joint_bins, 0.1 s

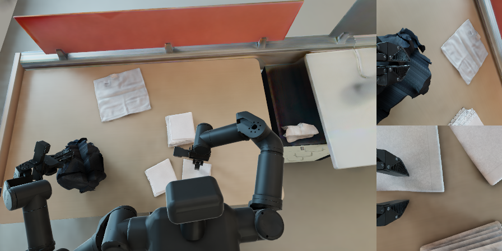R joints 88 -162 -56 -103 -102 53 -19, 314 -59 131, 0 0 -100, 97 -23 0, 46. L joints 37 53 56 -115 16 51 -69, 341 540 361, 54 -30 -79, -50 -87 -1, 9. Camera 47 8 1441, 34 -2 -94, -6 -100 0

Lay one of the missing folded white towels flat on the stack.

128 128 128 128 128 128 128 99 128 128 128 128 128 128 128 0
